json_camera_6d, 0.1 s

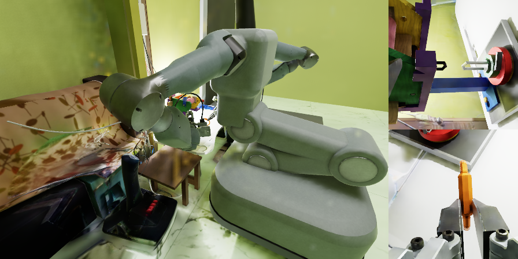R 90 -64 1175, -71 65 26, -2 -40 92, 11. L -13 -37 994, 4 -24 97, 12 97 23, 101. Camera 567, -1 -89 -46
{"right": {"position": [0.090, -0.064, 1.175], "rotation": [-0.703, -0.647, -0.297, -0.023, -0.396, 0.918], "gripper": 0.011}, "left": {"position": [-0.013, -0.037, 0.994], "rotation": [0.992, -0.110, -0.067, 0.123, 0.965, 0.231], "gripper": 0.101}}

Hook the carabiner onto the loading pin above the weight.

{"right": {"position": [0.075, -0.071, 1.178], "rotation": [-0.704, -0.577, -0.414, -0.188, -0.410, 0.892], "gripper": 0.000}, "left": {"position": [-0.013, -0.037, 0.994], "rotation": [0.992, -0.110, -0.067, 0.123, 0.965, 0.231], "gripper": 0.101}}
